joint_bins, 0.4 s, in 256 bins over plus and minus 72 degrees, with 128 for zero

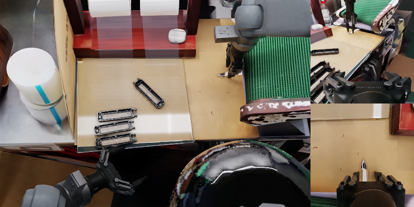R joints 36 49 -121 81 58 -23 -33, 476 -356 15, 3 5 -100, 95 -32 1, 39. L joints 88 -50 -16 -112 -9 10 49, 294 27 63, 21 -86 -47, -97 -24 0, 102. Camera 4 87 1161, 36 -15 -92, -37 -93 0

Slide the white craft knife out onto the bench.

129 128 128 128 128 128 127 82 128 128 128 128 128 128 128 255
